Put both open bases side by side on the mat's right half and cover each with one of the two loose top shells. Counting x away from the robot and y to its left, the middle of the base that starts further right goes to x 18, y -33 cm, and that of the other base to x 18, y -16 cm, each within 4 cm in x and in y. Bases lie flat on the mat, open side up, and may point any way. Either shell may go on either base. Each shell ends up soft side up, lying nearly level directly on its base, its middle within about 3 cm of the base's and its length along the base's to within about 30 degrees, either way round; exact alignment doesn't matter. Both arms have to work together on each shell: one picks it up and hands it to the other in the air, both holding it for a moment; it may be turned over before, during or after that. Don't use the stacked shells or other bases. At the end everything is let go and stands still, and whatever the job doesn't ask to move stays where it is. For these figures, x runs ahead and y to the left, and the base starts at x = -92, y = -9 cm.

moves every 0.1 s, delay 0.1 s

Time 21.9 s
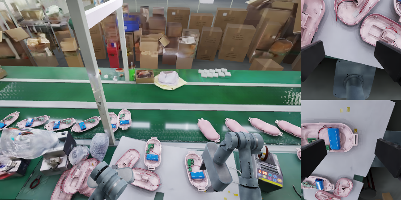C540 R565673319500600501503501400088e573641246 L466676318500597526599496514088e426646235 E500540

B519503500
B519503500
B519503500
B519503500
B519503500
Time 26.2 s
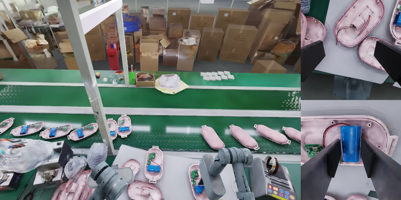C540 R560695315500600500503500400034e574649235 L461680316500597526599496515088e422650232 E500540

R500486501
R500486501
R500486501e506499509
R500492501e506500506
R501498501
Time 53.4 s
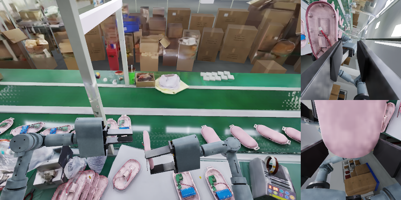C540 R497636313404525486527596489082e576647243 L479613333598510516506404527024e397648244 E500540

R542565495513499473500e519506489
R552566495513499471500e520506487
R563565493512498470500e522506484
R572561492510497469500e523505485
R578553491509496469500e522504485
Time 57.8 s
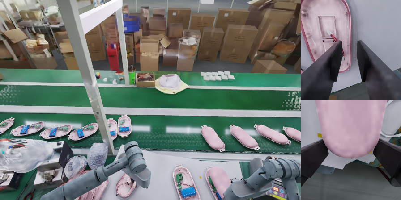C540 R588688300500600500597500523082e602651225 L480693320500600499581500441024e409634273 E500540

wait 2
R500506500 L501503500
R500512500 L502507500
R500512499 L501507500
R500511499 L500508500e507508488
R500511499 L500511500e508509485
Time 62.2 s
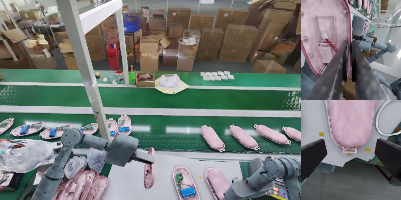C540 R588686300500600500597500524087e602651226 L496636327594535500534407515004e407646250 E500540

L467446520492485478500e495506481
L471461514495490484500e497504487
L482478508498494491500e498502493
L494493503499498497500e499501497
hold
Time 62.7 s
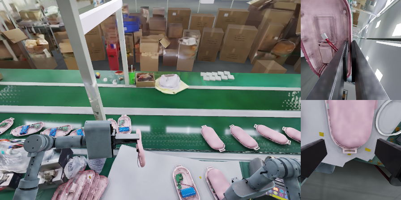C540 R588686300500600500597500524087e602651226 L485618333598510515505404526004e405648243 E500540

hold
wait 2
R495500501500500502500e498500501
R480500504499501507500e493500504
R461499507498503514500e487500508
R444496509498504521500e481500509
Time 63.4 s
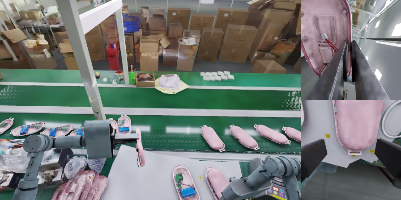C540 R580686301489599498597511522087e598651228 L485618333598510515505404527004e405648243 E500540

R428489511496505526500e475499511
R418478511494506530500e471498515
R414466512493507533500e468496515
R414453511491506536500e466495515
R418441510489505537500e466493516
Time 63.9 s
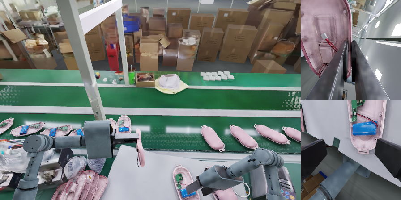C540 R536671307435576492576565506087e584649235 L485618333598509515505404527004e405648243 E500540

R426432510488504537500e466492515
R439428508487503535500e468491513
R452428507487502532500e470490512
R465433506488500529500e474491510
R476443506490499524500e479491509
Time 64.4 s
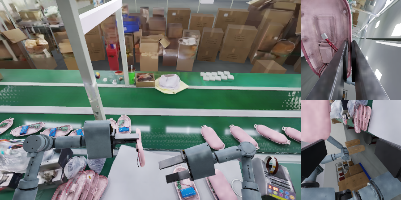C540 R506634311403519484522596483087e568646241 L485618333598509515505404527004e405648243 E500540

R486459504492499517500e485493506
R493475503495500510500e490496503
R498492501499500503500e496498501
hold
hold
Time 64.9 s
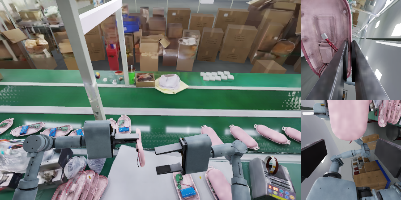C540 R502622312402502483506597475087e563643243 L485618333598509515505404527004e405648243 E500540

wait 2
R485499500e500501498
R456498499e499502494
R451500496e499503493
R476501495e500501496
R495500498
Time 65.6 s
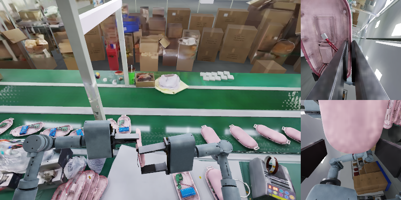C540 R487621311402501482506597476087e562644242 L485618333598509515505404527004e405648243 E500540

hold
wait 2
R500502503
R500504506
R500505507
R500502504e515504504 Le485500501
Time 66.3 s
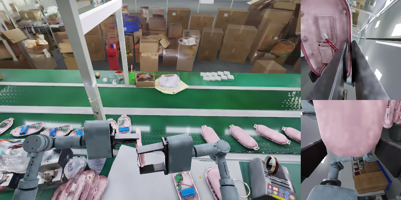C540 R486623313402501482506597475087e563644243 L485618333598509515505404527004e404648243 E500540

R500500501500500500495e514504501 Le485500501
R501501499500500500495
R500500500500500500489
R500500500500500500489
R500500500500500500489
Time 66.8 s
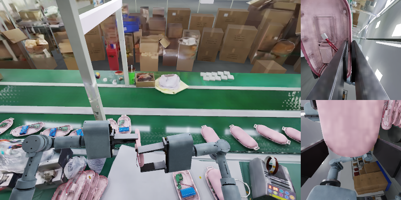C540 R487623314402501483506597475081e566645243 L484618334598510515506404527004e401648243 E500540

R500500500500500500495
R500500500500500500495
R500500500500500500495
R500500500500500500505
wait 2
L500500500500500500521
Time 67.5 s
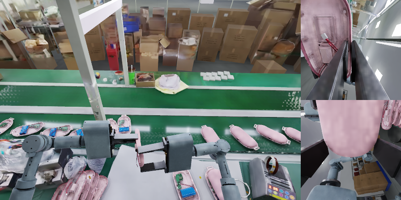C540 R487623314402501483506597475081e566645243 L484618334598510515506404527004e401648243 E500540

L500499500500500500521
L499499500500500500508
hold
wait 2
R505496501 L496496500
R509493502 L492492499
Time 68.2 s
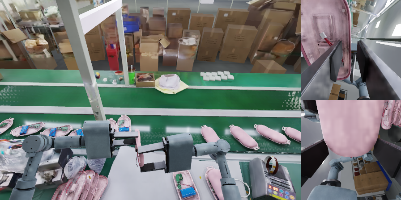C540 R487623313402501482506596474081e567645244 L484617333598510515505404527025e400648243 E500540

R510492502 L489491499
R510492502e514502505 L489491499
R509493502e515503504 L491492499
R505497500 L495495500e492499501
Le494500501
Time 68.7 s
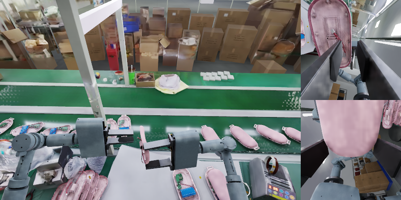C540 R492619315401501483505596474081e571645246 L479613333598510515505404527025e398648244 E500540

hold
hold
hold
R499504499501500498500e501500500
R498514495503499494500e503501500
R497527489505497488500e505501499
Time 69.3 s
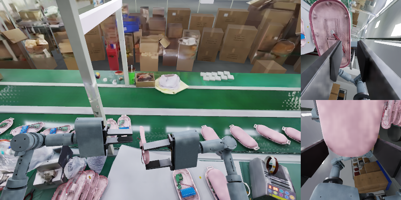C540 R492621314402505482509597476081e572645245 L479613333598510515505404527025e397648245 E500540

R498540485506496482500e507502499
R502551483508495478500e510503498
R509560482510494474500e512503498
R519565483511494471500e513504497
R529565485511494469500e515504496
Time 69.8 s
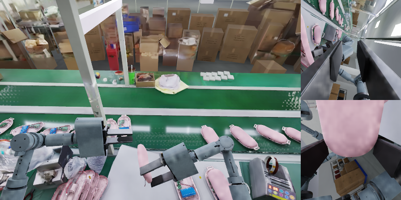C540 R495650305416550478553585495081e577647245 L479613333598510515505404527025e397648245 E500540

R538563488511494468500e516504497
R546557492511494469500e516503496
R552550496511495469500e516503496
R555540498511495470500e516503496
R555530500510496473500e515502496
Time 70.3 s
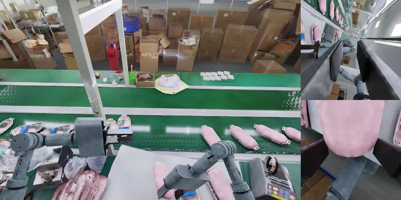C540 R521680301463592487591539516081e585649243 L479613333598510515505404527025e397648245 E500540

R552521502509497476500e514502497
R546514503507498479500e511501498
R537508503506499483500e509501498
R528504502505499488500e508501498
R517501501503500493500e505501498
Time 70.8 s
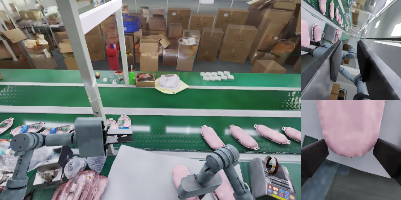C540 R543687303498600499597502522081e590649242 L479613333598510515505404527025e397648245 E500540

R506500500e501500500
hold
hold
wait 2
R500506500
R500512500
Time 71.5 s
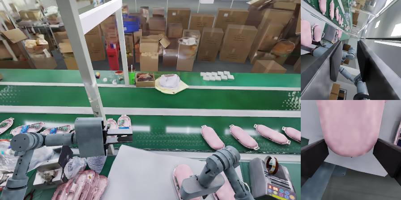C540 R545687303500600501598500522081e592650241 L479613333598510515505404527025e397648245 E500540

R501512499
R501511500
R500511500
R500506499
R500504499
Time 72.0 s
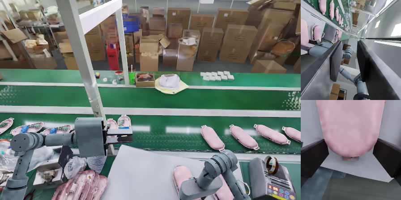C540 R545693302500600500598500522081e592650239 L479613333598510515505404527025e397648245 E500540

R500505500
R500503500500500500514
R501500500500500500507
hold
hold
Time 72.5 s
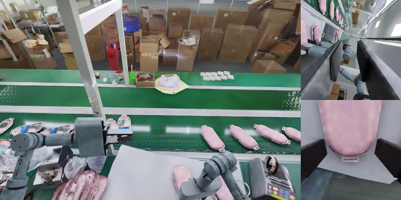C540 R545694303500600500598500522088e593650239 L479613333598510515505404527025e397648245 E500540

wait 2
R500494500
R499488500
R500493500
R500493501
R500488500
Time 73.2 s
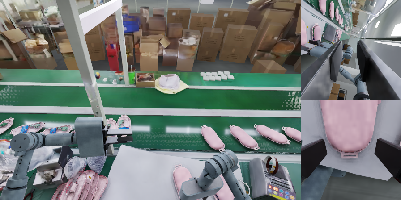C540 R546691302501600500598499522088e592650240 L479613333598510515505404527025e397648245 E500540

R500486501
R499485501
R499490501
R499496501
hold
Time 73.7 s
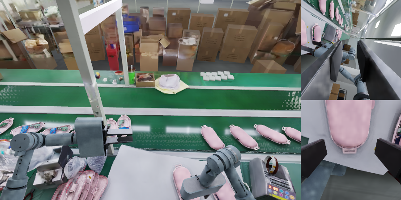C540 R545685302501600500597499522088e592649241 L479613333598510515505404527025e397648245 E500540

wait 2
R503495501502501501500e501501498
R512481502507503502500e504502490
R523466503513506502500e508504482
R532457501516508502500e510504477
R536455497517509501500e510504476
